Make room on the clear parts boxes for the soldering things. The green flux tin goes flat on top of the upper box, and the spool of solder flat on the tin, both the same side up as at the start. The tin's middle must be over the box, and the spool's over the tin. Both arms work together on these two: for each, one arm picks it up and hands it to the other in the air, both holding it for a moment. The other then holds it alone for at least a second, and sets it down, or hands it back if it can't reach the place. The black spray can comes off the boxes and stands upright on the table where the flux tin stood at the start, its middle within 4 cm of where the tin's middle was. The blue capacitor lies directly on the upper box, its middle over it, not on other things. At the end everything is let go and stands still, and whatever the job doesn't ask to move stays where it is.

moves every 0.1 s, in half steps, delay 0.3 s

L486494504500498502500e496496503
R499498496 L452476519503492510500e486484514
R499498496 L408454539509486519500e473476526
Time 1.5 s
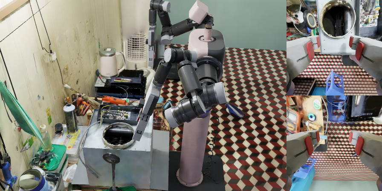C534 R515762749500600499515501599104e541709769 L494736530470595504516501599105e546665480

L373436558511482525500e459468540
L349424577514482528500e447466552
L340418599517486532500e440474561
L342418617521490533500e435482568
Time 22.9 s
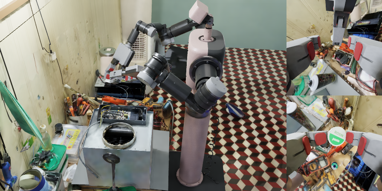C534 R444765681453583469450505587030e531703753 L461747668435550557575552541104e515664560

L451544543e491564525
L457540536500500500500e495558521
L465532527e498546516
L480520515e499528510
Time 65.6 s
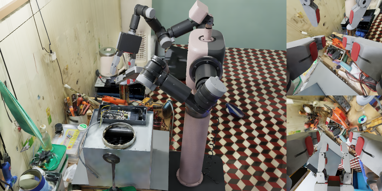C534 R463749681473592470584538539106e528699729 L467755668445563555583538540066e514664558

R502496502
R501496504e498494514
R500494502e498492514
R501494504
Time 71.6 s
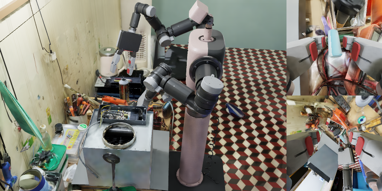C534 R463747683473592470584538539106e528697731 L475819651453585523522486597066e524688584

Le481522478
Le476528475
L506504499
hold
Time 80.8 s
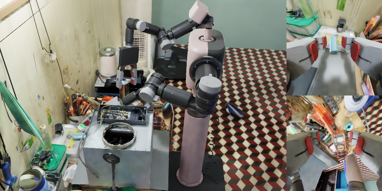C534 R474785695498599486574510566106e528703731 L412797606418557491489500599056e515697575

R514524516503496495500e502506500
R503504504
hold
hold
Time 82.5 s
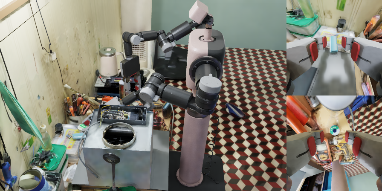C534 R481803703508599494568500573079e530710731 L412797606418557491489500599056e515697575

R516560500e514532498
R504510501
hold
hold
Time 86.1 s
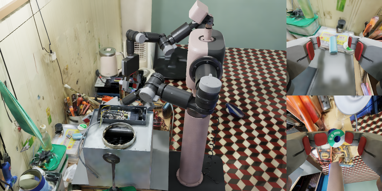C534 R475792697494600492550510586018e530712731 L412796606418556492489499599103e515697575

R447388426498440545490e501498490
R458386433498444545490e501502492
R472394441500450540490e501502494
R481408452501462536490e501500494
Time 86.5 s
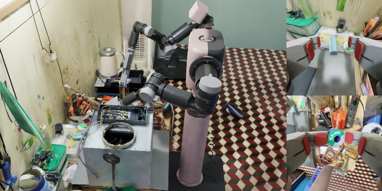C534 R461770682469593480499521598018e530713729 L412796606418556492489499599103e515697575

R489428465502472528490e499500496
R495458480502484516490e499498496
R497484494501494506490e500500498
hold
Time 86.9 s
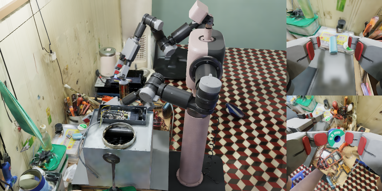C534 R457750671454583468464515592018e530713728 L412796606418556492489499599103e515697575

hold
hold
hold
L502496502498502498500e498494498
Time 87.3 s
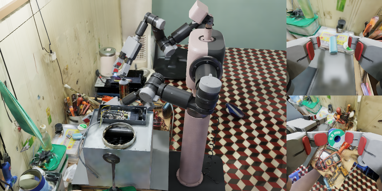C534 R457748670453582468461513591018e530713728 L412796606418556492489499599103e515696574

L505488509494510497500e493480493
L511478523487520494500e490464485
L519462536483528492500e487448478
L532446554481536493500e488434471
L544430571479546495500e491424465
L560412587480554499500e496414458
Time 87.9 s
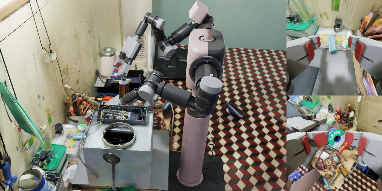C534 R457748670453582468461513591018e530713728 L415792610419559497504509600103e513688571

L578394596478560503500e504410455
L595382604479564509500e514410452
L613374604482566515500e521412451
L626374592482566519500e527418448
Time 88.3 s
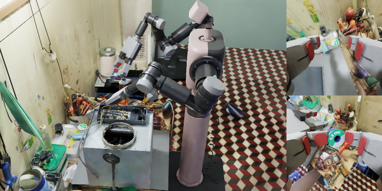C534 R457748670453582468461513591018e530713728 L429774629424562519543526586103e513671563

L630382581483564523500e532428451
L626396563485556524500e532440457
L611416543489546522500e529452464
L587440528490534517500e522466473
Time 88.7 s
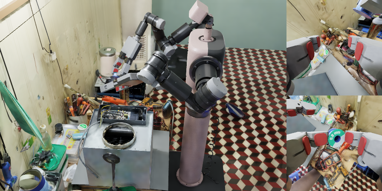C534 R457748670453582468461513591018e530713728 L456748650433557547574545550103e517655553

L551464515493520511500e514482486
L519488505499508504500e505492493
hold
hold
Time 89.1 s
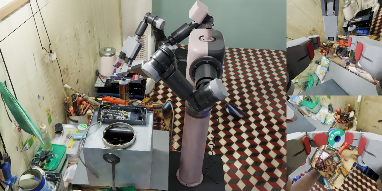C534 R457748670453582468461513591018e530713728 L476735657441554561578557525103e522647547

hold
hold
L493504509e497504506
L472518528502498498500e489516524
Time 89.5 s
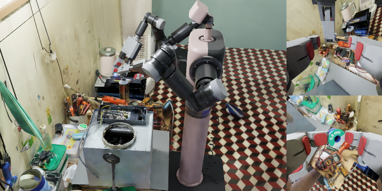C534 R457748670453582468461513591018e530713728 L476735657441553561578558525103e522647547

L450534549e484530543
L439544559e481542553
L439544559e483544553
L451538551e490540546
L472524532e494526529
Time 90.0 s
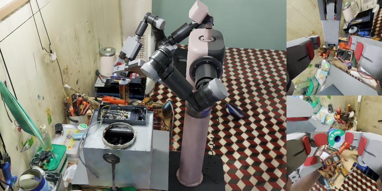C534 R457748670453582468461513591018e530713728 L466740666440553561578557526104e520651553

L491510511e498510512
R500500498500500500493 L500504502
hold
hold
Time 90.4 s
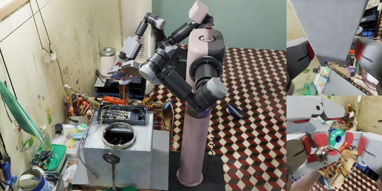C534 R457748670453582468461513591000e530713728 L459745673440553561578557526104e518657560

hold
hold
hold
hold
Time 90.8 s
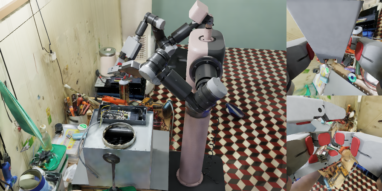C534 R457748670453582467461514591000e530713728 L459745673440553561578557526104e518657560

hold
hold
hold
hold
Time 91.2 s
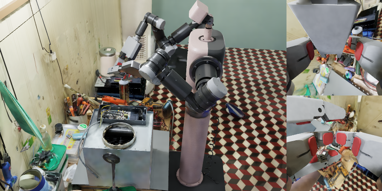C534 R457748670453582467461513591000e530713728 L459745673440553561578557526104e518657560

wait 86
R505494505500500500540
R507488507500500500540
R508482511500500500540
R510478515500500500540
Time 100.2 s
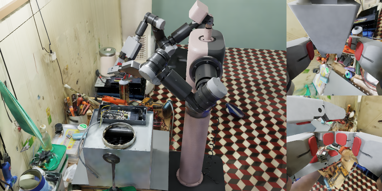C534 R457748670452582468461513591025e530712728 L459745673440553561578557526104e518657560

R505486507498502500540e496490517
R503488510498502500530e497490521
R505484520502500500513
R504484516
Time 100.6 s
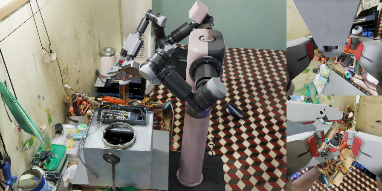C534 R459744672453582467461514591094e530710729 L459745673440553561578557526104e518657560

R504486518
R505486522
R503482522
R502486516
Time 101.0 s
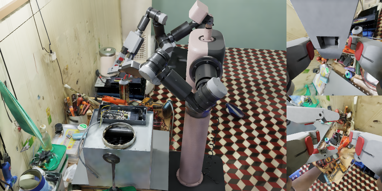C534 R460741676453582468461514591106e529708731 L459745673440553561578557526104e518657560

R502488518
R503486522
R503484522
R503484522
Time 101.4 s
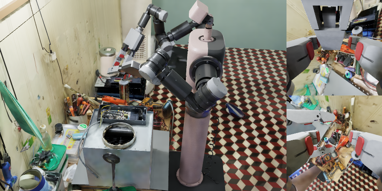C534 R461738680453582468461514591106e529706734 L459745673440553561578557526104e518657560

R500490516
R501496506
hold
hold
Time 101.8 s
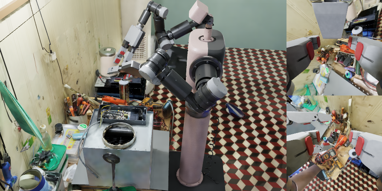C534 R461735684453582468461514591106e529705735 L459745673440553561578557526104e518657560

hold
L496502499e500500502
L487506492496498503500e501504504
L474514483490494503500e499508508
L466524476488492502500e498512512
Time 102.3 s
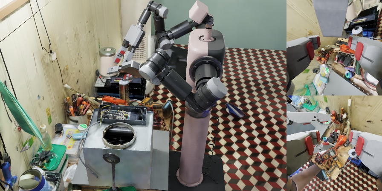C534 R461735685453582468461513591106e529705736 L459746673441553561578557526104e518658561

L463532467486490502500e498516514
L462542457480488503500e498518518
L467554450478488499500e499522520
L478564442475490495500e498522518
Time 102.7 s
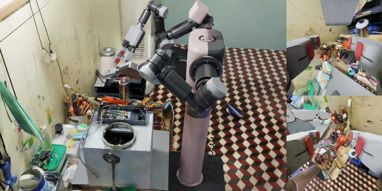C534 R461735685453582468461513591106e529705736 L451751668436557552575562525104e518660563

L489572435473490492500e501522520
L505580435472492488500e501522520
L519584435472496486500e503524520
L534584437471498482500e503524520
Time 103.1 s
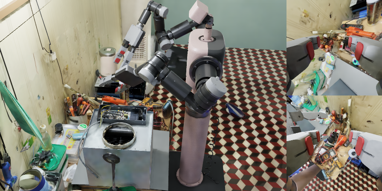C534 R461735685453582468461513591106e529705736 L445764655434567534574564519104e518665567

L546580441473498479500e503522520
L553572448477500481500e504520516
L557564458481502482500e504516514
L552552469485502482500e504514512
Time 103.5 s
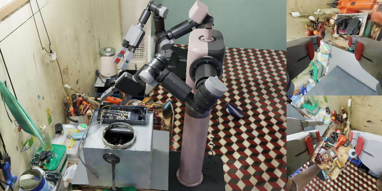C534 R461735685453582468461513591106e529705736 L452782640443581516582557507104e518670572

L541536478490504485500e503510508
L525520489495502493500e501504504
L505506495e500504502
hold
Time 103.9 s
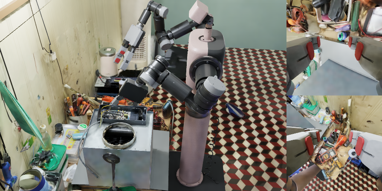C534 R461735685453582468461513591106e529705736 L463794633454588507589546499104e519673574

hold
hold
hold
L500500500500500500460
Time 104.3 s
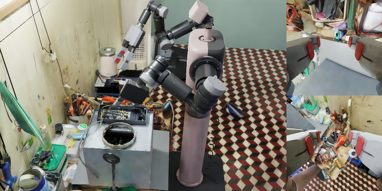C534 R461735685453582468461513591106e529705736 L464795632455589507589545498104e519673575

L500500500500500500460
L500500500500500500494
L500500502500500500493
L502500500500500500505
hold
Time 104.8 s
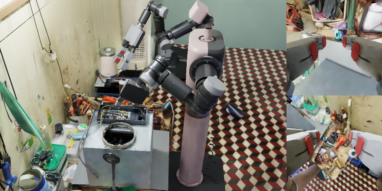C534 R461735685453582468461513591106e529705736 L464795632455589507589545498053e519673575

hold
hold
L498512502
L496524503
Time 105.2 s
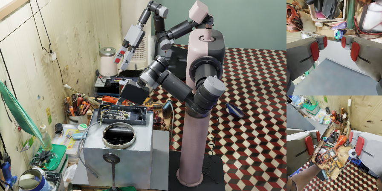C534 R461735685453582468461513591106e529705736 L464795632455589507589545498056e519674575

L498528502
L498526502500498500500
L498528500e492534503
L498518500e489530495
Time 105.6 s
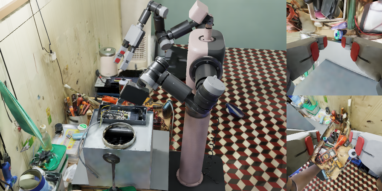C534 R461735685453582468461513591106e529705736 L464799633455589507589545498056e519676575

L500520502
L498524502500498500500
L498526500
L498524502
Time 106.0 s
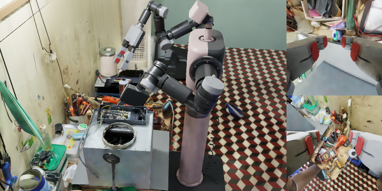C534 R461735685453582468461513591106e529705736 L463803634455589507589545499056e518681576

L500520502e496532499
L500518502e495532497
L502518502500498498500
L500514500
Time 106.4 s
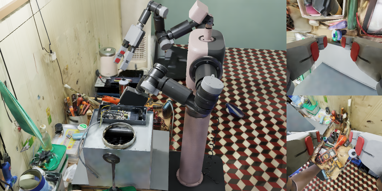C534 R461735685453582468461513591106e529705736 L463808634454589506589546499056e518686577

L500514502
L500512500
L500510500e495522495
L498510500e495526493
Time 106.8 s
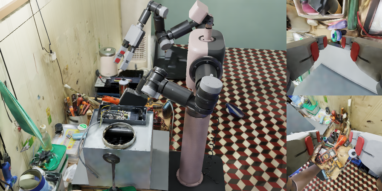C534 R461735685453582468461513591106e529705736 L462811634455589505589545500056e518690577

L502512502
L500510500
L500508500500498500500
L500506500
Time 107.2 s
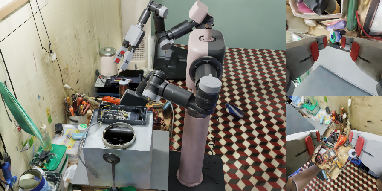C534 R461735685453582468461513591106e529705736 L462814634455589505589545500056e518694577

L500506502
L500506500e497518494
L500506500e497518492
L502506502
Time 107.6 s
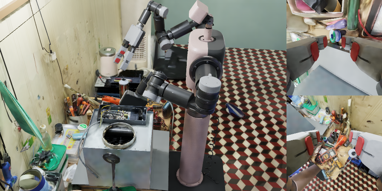C534 R461735685453582468461513591106e529705736 L461815634454589505589546501056e518695577

L500504500
L500504500
L500506500
L500506500
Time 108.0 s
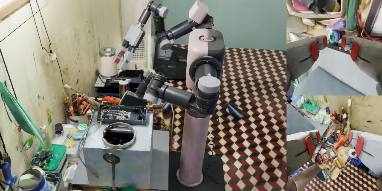C534 R461735685453582468461513591106e529705736 L462816635455589505589545501056e518698577

L500504500e499516496
L500504500e499518494
L504506501
L502504502
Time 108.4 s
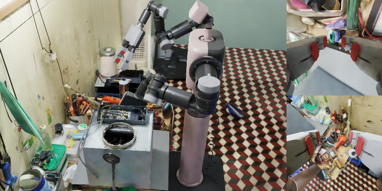C534 R461735685453582468461513591106e529705736 L461817635454589505589546500056e518699577

hold
hold
hold
hold
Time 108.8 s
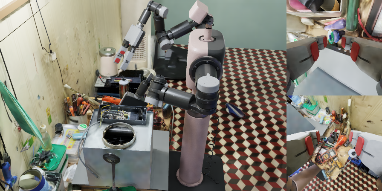C534 R461735685453582468461513591106e529705736 L462818635455589505589545501056e518701576

L496506501
L494508501
L496508501
L496508501
L496508501
L496506501500498502500
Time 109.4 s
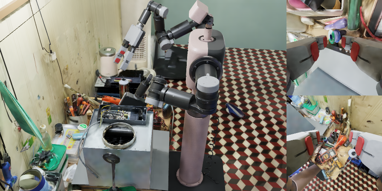C534 R461735685453582468461513591106e529705736 L460819634454589505589546501056e519702577

L498506502
L498506502e502518498
L498506500e501518496
L500506500
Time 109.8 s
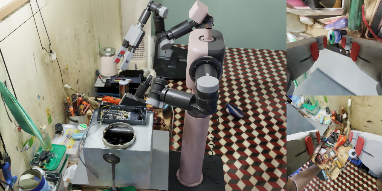C534 R461735685453582468461513591106e529705736 L459820635454589504589546502056e520704577

L498504500
L498504500
L498504500
L498504500
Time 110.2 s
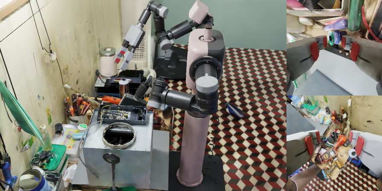C534 R461735685453582468461513591106e529705736 L459821635454589504589546501056e520706577

L498504500
L498504500
L498504500
L498504500
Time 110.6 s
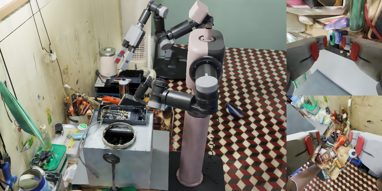C534 R461735685453582468461513591106e529705736 L458822635454588504589546502056e521707578

L498504500e501514496
Le501514494
L504504499
hold
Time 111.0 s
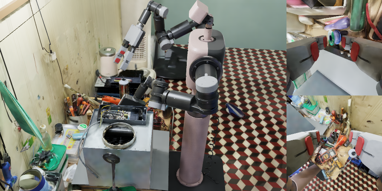C534 R461735685453582468461513591106e529705736 L458822635453588504588547501056e521708578

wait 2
L500502500
L498504502500500498500
L498504502
L498500502
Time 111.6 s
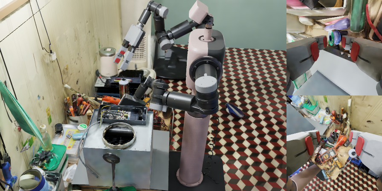C534 R461735685453582468461513591106e529705736 L457822635453588504588547501056e522709578

L500500500
L500500500
hold
hold
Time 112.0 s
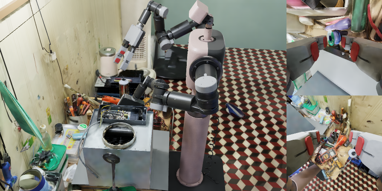C534 R461735685453582468461513591106e529705736 L457823636454589504589546501055e522709578

hold
hold
L500488500502498500500
L498476500504496501500
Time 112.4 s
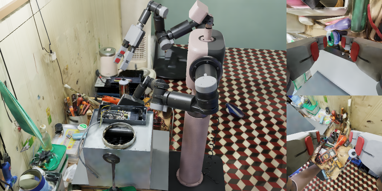C534 R461735685453582468461513591106e529705736 L457823636454589504589546501056e522709578

L496474501504494501500
L492482501
L488486504
L490492501
L494498501
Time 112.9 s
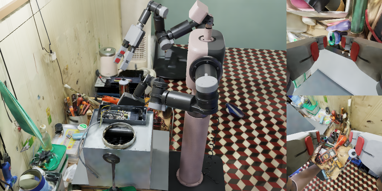C534 R461735685453582468461513591106e529705736 L457819636454589505589546505056e520707577

L494498501
L496498501
L496500501
L496500501
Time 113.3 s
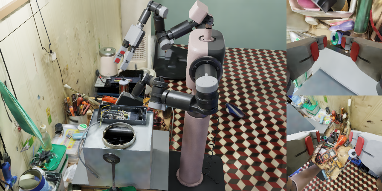C534 R461735685453582468461513591106e529705736 L454817635454589505589546505056e520706577

hold
hold
hold
hold
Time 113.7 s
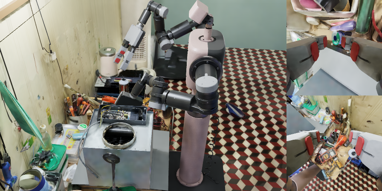C534 R461735685453582468461513591106e529705736 L454817635454589505589546506056e521707578

L496500503
L494498503
L494498503502500500500e497500496
hold
L496498499
L494496499
